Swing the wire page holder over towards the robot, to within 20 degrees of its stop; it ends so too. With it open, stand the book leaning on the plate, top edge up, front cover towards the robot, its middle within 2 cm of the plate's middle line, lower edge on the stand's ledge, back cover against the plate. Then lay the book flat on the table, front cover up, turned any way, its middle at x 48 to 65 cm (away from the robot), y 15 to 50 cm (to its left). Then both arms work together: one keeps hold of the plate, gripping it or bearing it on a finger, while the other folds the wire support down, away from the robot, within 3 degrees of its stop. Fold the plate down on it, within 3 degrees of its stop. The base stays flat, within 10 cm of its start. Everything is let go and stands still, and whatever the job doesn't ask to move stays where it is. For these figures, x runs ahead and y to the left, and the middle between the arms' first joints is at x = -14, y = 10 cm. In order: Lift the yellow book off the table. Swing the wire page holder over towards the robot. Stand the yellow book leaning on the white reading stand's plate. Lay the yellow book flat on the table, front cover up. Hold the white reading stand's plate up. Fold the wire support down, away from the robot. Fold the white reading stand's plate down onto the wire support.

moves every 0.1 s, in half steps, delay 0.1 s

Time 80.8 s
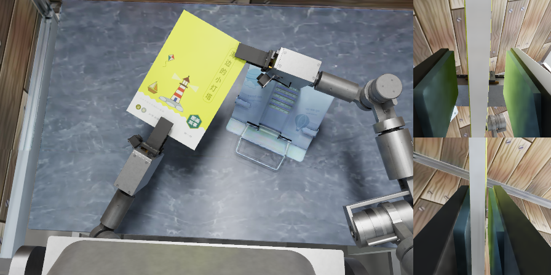C571 R516675359406491533496407463007e597684273 L480691325551467579495407464028e403697221

hold
Le495502509
L500500500502500501473e493502508
L500500500501500498473
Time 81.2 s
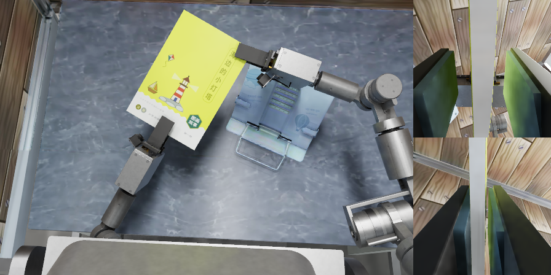C571 R516675359406491533496407463007e597684273 L481690326551467579496407464020e403697222

L500500500500500500488
L500500500500500500494
L500500500500500500494
L500500500500500500494
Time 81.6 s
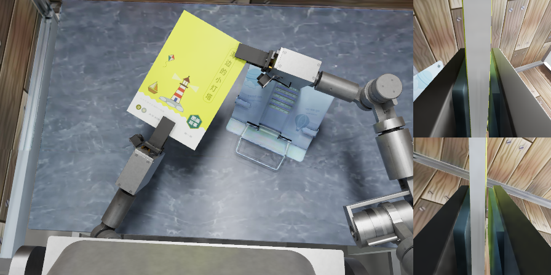C571 R516675359406491533496407463007e597684273 L481691326551466579496407463007e403697222

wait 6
R500500500500500500540
R500500500500500500540
R510500495500500500527
R522498491500500500508
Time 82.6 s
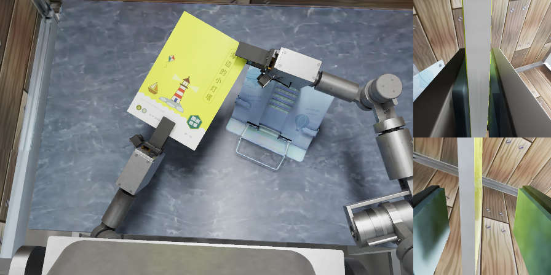C571 R516675358406491533496407463042e597684273 L481691326551467579496407464007e403697222

R524498491
R522500493
R522502493
R521500494
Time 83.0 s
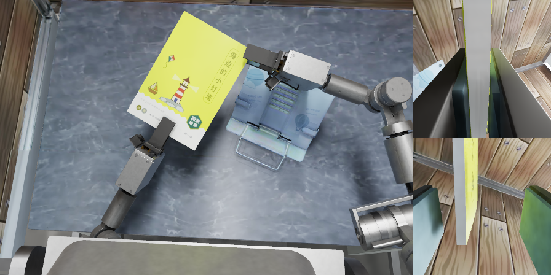C571 R520675357406491533496407463046e600684271 L481691326551467579496407464007e403697222

R516500495
R514500496
R514500496
R515500494
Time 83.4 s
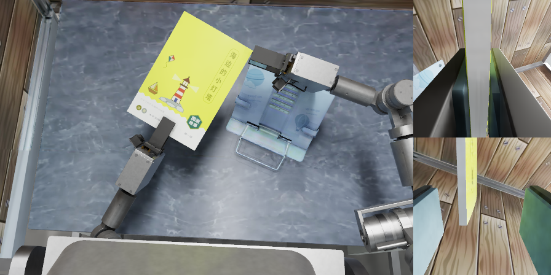C571 R524674355406491533496407463046e603685270 L481691326551467579496407464007e403697222

R512500496
R510500497
R510500497
R517486493
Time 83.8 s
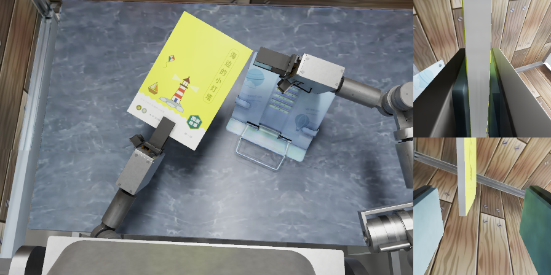C571 R526674355406491533496407463046e604685269 L481691326551467579496407464007e403697222

R524472491
R515482494
R504498499
hold
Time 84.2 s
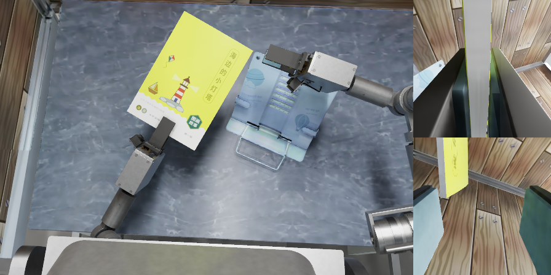C571 R530670353406490533496407463046e607685268 L481691326551467579496407464007e403697222

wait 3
L497502509e503500503
L493510532495500502494e508502507
L485520556485500506494e514502513
L470528574481498506494e518502517
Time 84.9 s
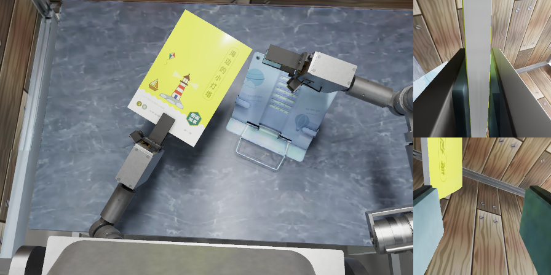C571 R530670354406491533496407463046e607685268 L480694330552471580497405468007e404697223

L459534583477496507495e523502520
L449538582475494506494e524500521
L444536572475490504495e523500520
L451532555478490503495e518500517
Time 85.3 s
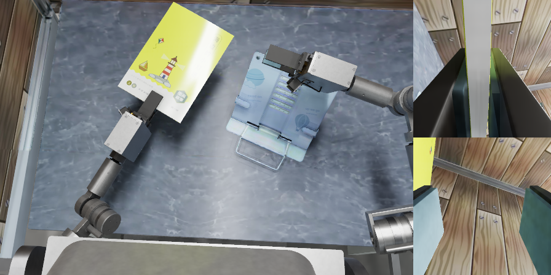C571 R530670354406491533496407463046e607685268 L471702347551490586503401486007e409698227

L468518531487494500495e511500510
L485504512e505500504
hold
hold
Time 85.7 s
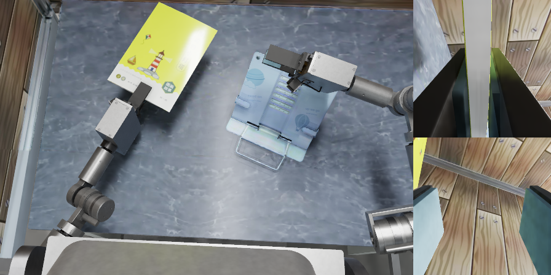C571 R530670354406491533496407463046e607685268 L465705353547497588504400494007e411697229

hold
hold
L500506513497500501494e505500510
L491524544485500506494e511502536
L475540578473496510494e517500563
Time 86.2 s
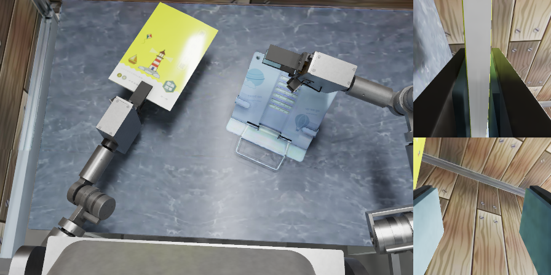C571 R530670354406491533496407463046e607685268 L465707356548501588505400498007e412697232

L454540598467488510495e523496580
L439536598465482509495e525492582
L439526579470482507495e520490570
L457510551482486502495e512492546
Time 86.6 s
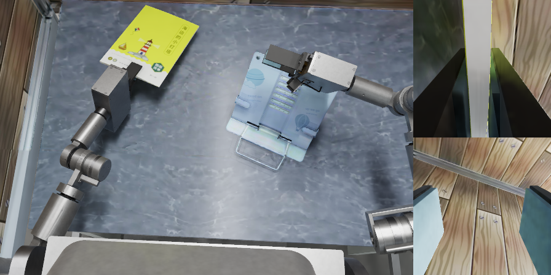C571 R530670354406491533496407463046e607685268 L455717374539527588511404524007e416697246

L483502519494494500495e505496516
hold
hold
hold
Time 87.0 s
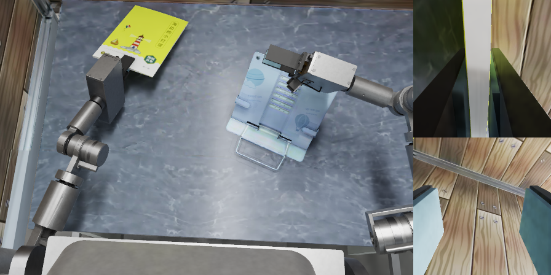C571 R530670354406491533496407463046e607685268 L451718379535532588510405530007e417696251

hold
L500506500
L498514499
L499518497
L501516498
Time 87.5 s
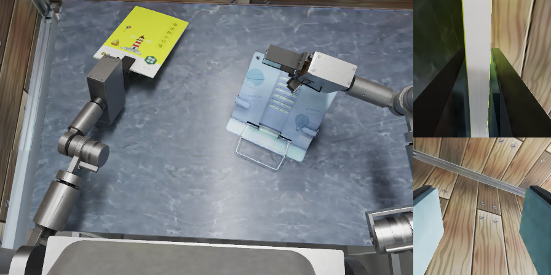C571 R530670354406491533496407463046e607685268 L451719379535531588510405530007e417696251

L500510500
Le491502501
L500504500497500501514
L501508498495500502511
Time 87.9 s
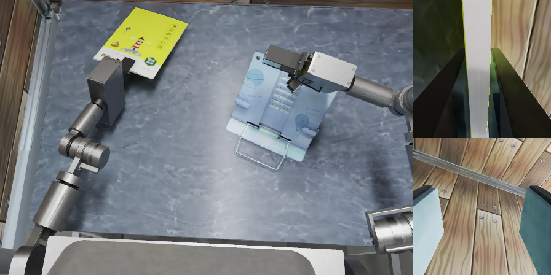C571 R530670354406491533496407463046e607685268 L451721379534531588510405530010e417696251

L500508500492500504520
L500510500492500504515
L502508501493500502522e482502511
L500510500493500502516e476502513
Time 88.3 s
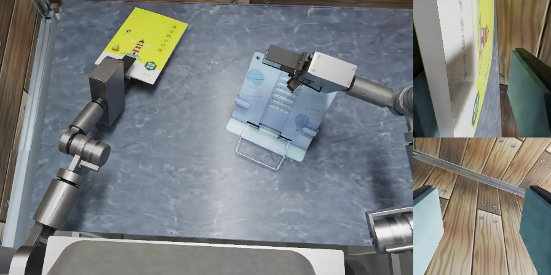C571 R530670354406491533496407463046e607685268 L451723379533537587513407535039e416696253

L498510499492500504521
L500510500492500504517
L502508501492500504522
L502508501493500502516e478500516
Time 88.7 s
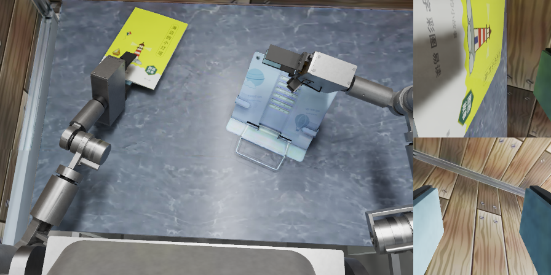C571 R530670354406491533496407463046e607685268 L450725378532543584515410540071e414696256

L502510501483500507505e469496536
L502512501470502513500
L502504507471502511500
L502504507471500511500
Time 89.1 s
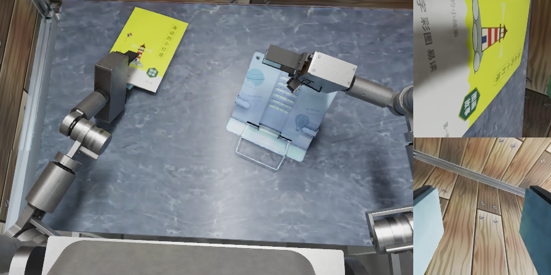C571 R530670354406491533496407463046e607685268 L451728378529559575520419555082e410694263

L498500495483500507500
L494496485e471502505
L494502481497500501500e465504498
L493504485
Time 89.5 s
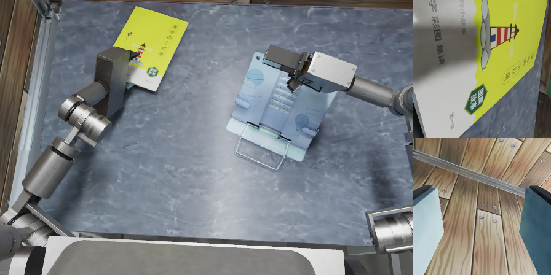C571 R530670354406491533496407463046e607685268 L450728377527567569524426563082e408692269

L494500485
L494500485497500501500
L494502487
L496500488e479502499
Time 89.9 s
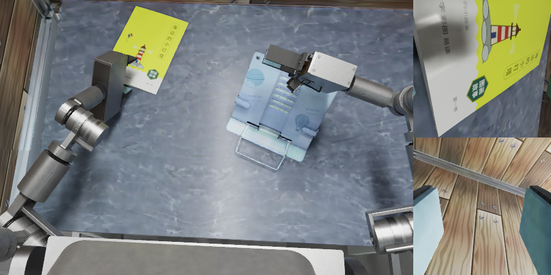C571 R530670354406491533496407463046e607685268 L449728374526568568524427564082e405693268

L496500488498500499500e478500501
L496502492
L499492496500500500479
L499482496499500502479
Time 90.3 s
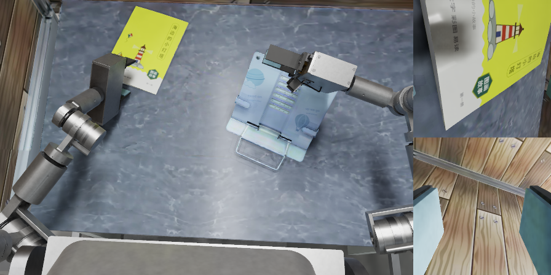C571 R530670354406491533496407463046e607685268 L448727372526569568524427565076e402693268

L501478498500500500471
L500476500500500500477
L500486500500500500490e490496509
Le489498507
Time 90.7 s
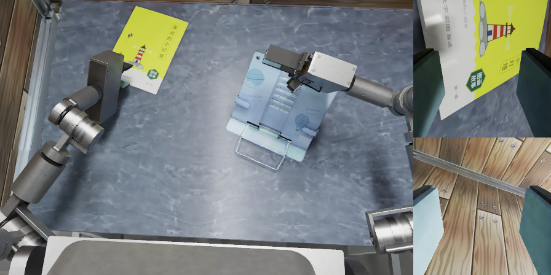C571 R530670354406491533496407463046e607685268 L448723371526569567524428565043e402693269

hold
hold
hold
R501500498503500499500e500500500
R501502498506500496500e502498501
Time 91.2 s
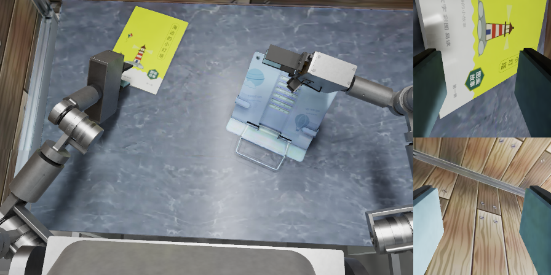C571 R530670353406491533496407463046e608685268 L448723371526569567524428565042e401693269

R503504497511498493500e505496504
R508506496517498489500e509496503
R510508497522498484500e511496504
R511510493527498482500e514494503
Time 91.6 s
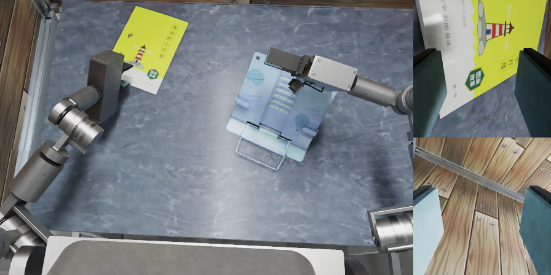C571 R531672353405493532491412454046e609685268 L448723371526569567524428565042e401693269

R515514493531498479500e516494501
R518516491535496478500e518492504
R520516492538494475500e520490505
R522518491541492472500e521490505
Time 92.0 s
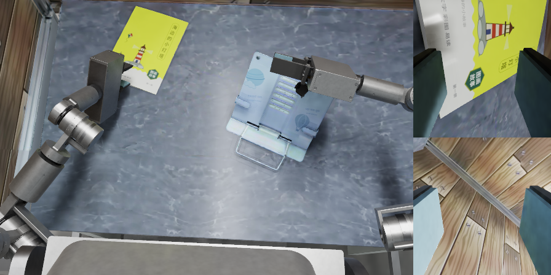C571 R535675351404501529479429433046e612683269 L448723371526569567524428565042e401693269

R524520491543492473500e521490505
R529522491544492471500e524490504
R531522490546488469500e524488504
R535522491548486470500e525486507
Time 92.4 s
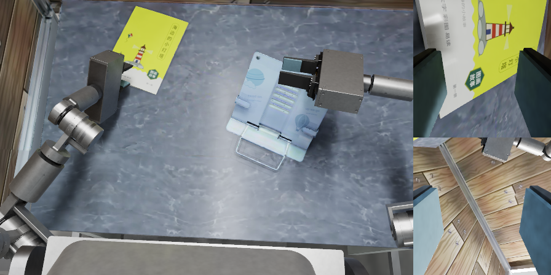C571 R540680349404514524472462412046e617681270 L448723371526569567524428565042e401693269

R537524491549486468500e527486503
R541526491549484468500e527486503
R542524489548480470500e526484505
R544524490546480469500e524484504
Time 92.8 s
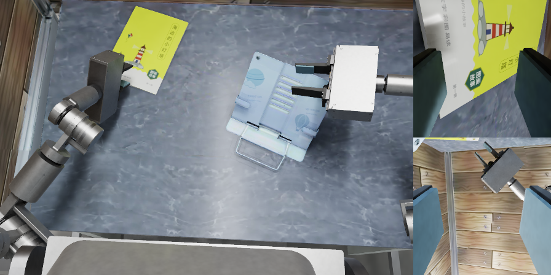C571 R548685346406528520480504402046e623678271 L448723371526569567524428565042e401693269

R545522492545480469500e525484502
R546522490544478471500e525484502
R548522491541476472500e523484501
R549520492539476471500e523484501
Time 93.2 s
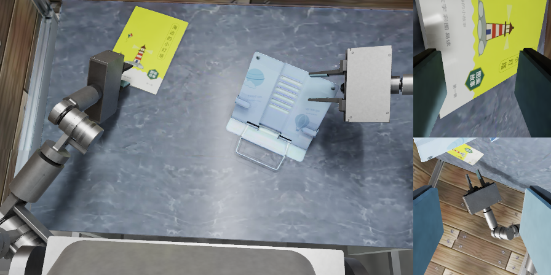C571 R558691344411543517501540408046e628674271 L448723371526569567524428565042e401693269

R547516493539476473500e522484499
R547516493534476476500e522486499
R546514490531476477500e520486498
R543512492529478478500e518488498
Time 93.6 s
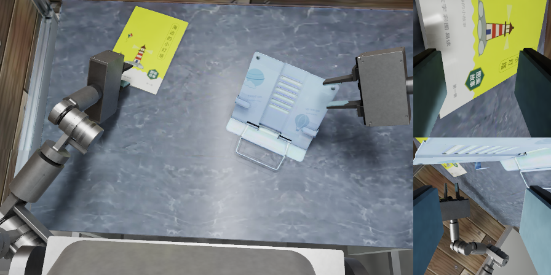C571 R568695342418555515528561426046e632671272 L448723371526569567524428565042e401693269

R541512493524480481500e516488497
R536510493520480484500e513490498
R532508494520482486500e511492498
R527506495517486489500e511492498
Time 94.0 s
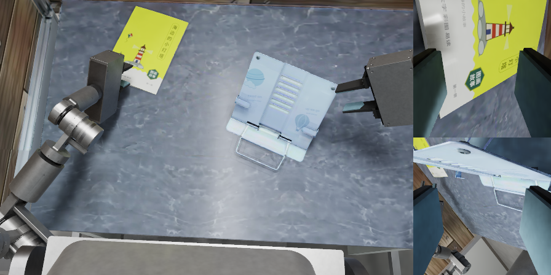C571 R577697341424564513547568444046e635668271 L448723371526569567524428565042e401693269

R523504495511490491500e509494499
R516502497507492492500e504494499
R507502498504494495500e504496501
Re502500501
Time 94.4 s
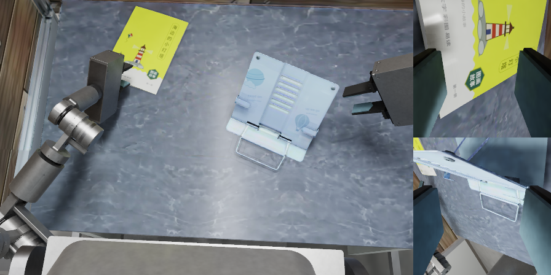C571 R581698340427568513555569453046e637667271 L448723371526569567524428565042e401693269

hold
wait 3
L540504488498510495500e508500501
L640510457496532482500e535502497
L735502420495552465500e560502491
